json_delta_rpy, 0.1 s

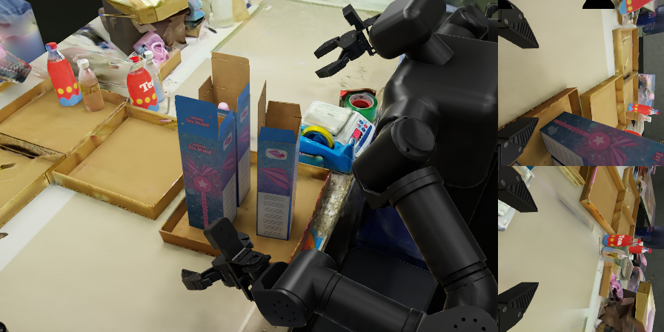R 419 -413 162, 73 33 -59, 44 -90 4, 108. L 334 379 115, 77 -22 -59, -23 -97 5, 108. Camera -105 940 1015, 37 -65 -67, -87 -49 0

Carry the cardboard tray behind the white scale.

{"right": {"position": {"x": 2.2, "y": 6.9, "z": -3.2}, "rotation": {"roll": 0.0, "pitch": 0.1, "yaw": -0.6}, "grip": 0.63}, "left": {"position": {"x": -1.2, "y": -2.5, "z": -0.8}, "rotation": {"roll": -0.3, "pitch": 0.4, "yaw": 0.4}, "grip": 0.63}}
